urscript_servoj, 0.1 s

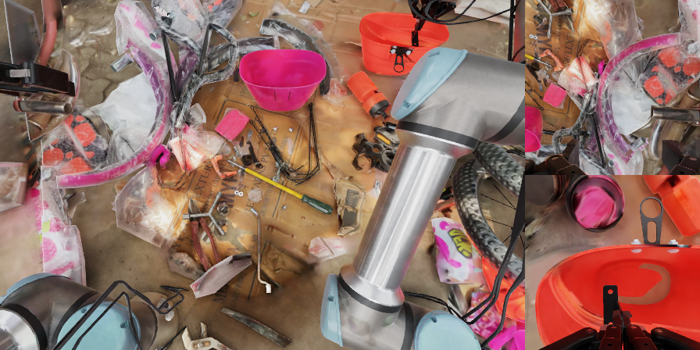R joints 71 -35 34 -92 -90 -10, 849 -451 157, 4 -1 -100, 15 99 0, 3. L joints 73 -126 113 -104 -81 -15, 378 366 420, 49 2 -87, -1 100 2, 87. Camera 84 -6 764, 39 4 -92, 2 -100 -3
servoj([1.2370, -0.6107, 0.5967, -1.6008, -1.5661, -0.1771]) # right
rq_move(245) # right
servoj([1.2718, -2.2018, 1.9635, -1.8168, -1.4105, -0.2607]) # left
rq_move(2) # left

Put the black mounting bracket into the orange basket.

servoj([1.2381, -0.5949, 0.6228, -1.6248, -1.5663, -0.1775]) # right
rq_move(255) # right
